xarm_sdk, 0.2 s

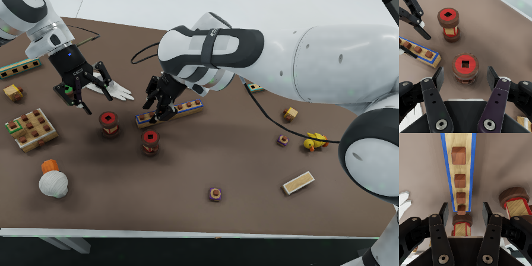R 477 47 54, -21 45 -87, -91 -41 0, 53. L 453 181 107, -46 -54 -71, -76 65 -1, 67. Camera 8 11 714, 52 -15 -84, -2 -99 16
right.set_servo_cartesian([476.5, 46.9, 53.8, 179.8, 29.7, -65.8])
right.set_gripper_position(517)
left.set_servo_cartesian([452.7, 181.3, 106.8, -179.6, -45.0, -131.1])
left.set_gripper_position(655)

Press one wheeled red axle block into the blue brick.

right.set_servo_cartesian([477.7, 59.8, 37.6, 180.2, 30.1, -65.6])
left.set_servo_cartesian([452.9, 181.2, 106.9, -179.4, -45.1, -131.2])
left.set_gripper_position(654)
